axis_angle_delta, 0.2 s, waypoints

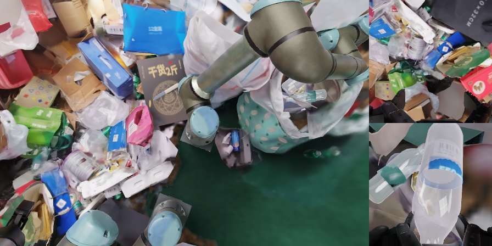R -439 -724 365, 0 0 -100, 91 -41 0, 62. L 378 279 716, 45 3 -89, -1 100 3, 87. Camera 12 -14 1308, 8 -21 -98, -94 -35 0

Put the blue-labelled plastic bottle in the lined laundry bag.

right position: 0.0 0.0 -4.5; rotation: 0.10 -0.98 -0.15 0.1; gripper: 2.2
left gripper: 8.7
